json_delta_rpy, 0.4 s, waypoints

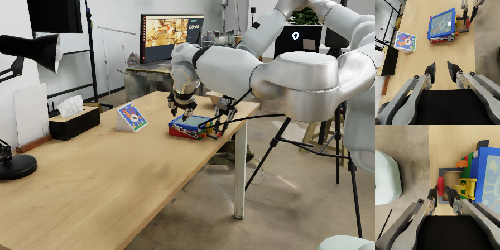R 513 -41 18, 14 26 -96, 99 -2 14, 24. L 583 189 141, 39 -55 -74, -92 -15 -37, 29. Camera 121 1120 484, 40 -86 -33, -91 -42 0

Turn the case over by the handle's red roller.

{"right": {"position": {"x": -1.4, "y": 2.7, "z": -3.4}, "rotation": {"roll": -0.2, "pitch": 0.4, "yaw": 0.7}, "grip": 0.03}, "left": {"rotation": {"roll": 0.0, "pitch": 0.0, "yaw": -0.1}, "grip": 0.30}}
